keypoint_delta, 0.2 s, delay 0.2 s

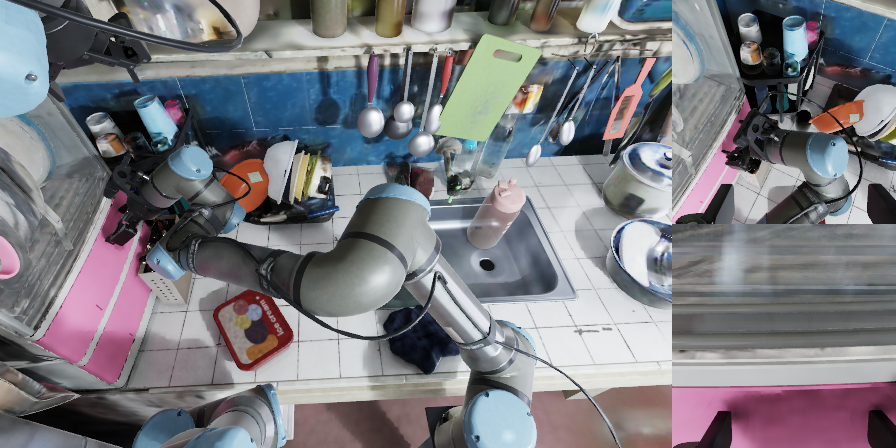R -545 651 533, -81 58 -5, -6 0 100, 88. L -322 242 440, -27 82 51, 88 0 47, 88. Camera 934, -2 77 63, 100 2 0

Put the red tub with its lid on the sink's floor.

R551536512504490485514529482 L500500500500500500500500500
